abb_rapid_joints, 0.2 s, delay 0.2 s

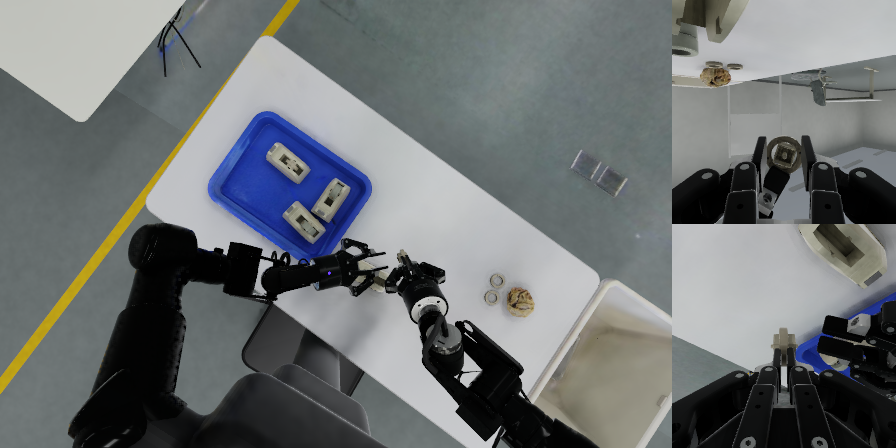R joints 69 -15 -13 92 104 -21 35, 347 -15 176, 35 35 -87, -71 71 0, 8. L joints -32 17 10 -73 132 34 22, 319 27 138, 66 -68 -31, 72 69 1, 30. Camera 306 148 1003, 3 2 -100, 56 -83 0
T_ROB_R: MoveAbsJ [68.7,-15.3,-12.6,91.9,103.8,-20.6,34.5], vmax, fine, tool0;
T_ROB_R: g_MoveTo 7.7;
T_ROB_L: MoveAbsJ [-32.0,16.7,10.3,-73.4,131.9,34.1,22.0], vmax, fine, tool0;
T_ROB_L: g_MoveTo 30.0;

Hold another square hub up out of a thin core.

T_ROB_R: MoveAbsJ [70.2,-15.0,-14.6,91.8,105.1,-19.0,33.9], vmax, fine, tool0;
T_ROB_R: g_MoveTo 0.0;
T_ROB_L: MoveAbsJ [-30.5,16.0,7.0,-73.5,132.9,32.6,20.9], vmax, fine, tool0;
T_ROB_L: g_MoveTo 29.5;
